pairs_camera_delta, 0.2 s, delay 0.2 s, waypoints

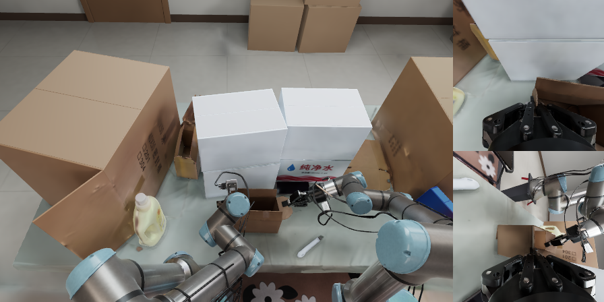R 248 225 1191, -89 36 28, -44 -50 -75, 2. L 20 220 1201, -6 16 99, 99 -10 7, 3. Camera 1239, 0 -61 -80

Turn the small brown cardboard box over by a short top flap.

R: position x=-20 y=-1 z=-18 rotation rx=+3.2 ry=+22.9 rz=-17.0 grip=+27 | L: position x=+0 y=+1 z=+0 rotation rx=+0.0 ry=+0.2 rz=+0.1 grip=-3
